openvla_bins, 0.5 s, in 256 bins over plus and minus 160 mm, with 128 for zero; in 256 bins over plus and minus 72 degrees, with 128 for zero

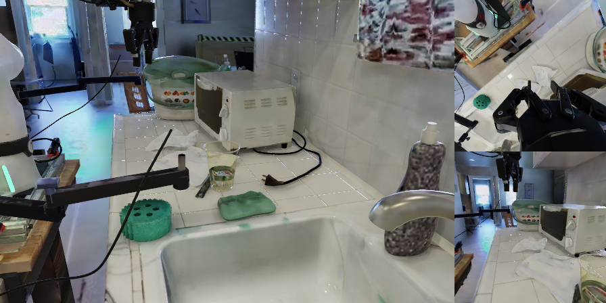R -248 -263 1094, -7 92 38, 40 -33 85, 55. Camera 429, 0 -93 -36

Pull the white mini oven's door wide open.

163 124 157 137 152 126 161
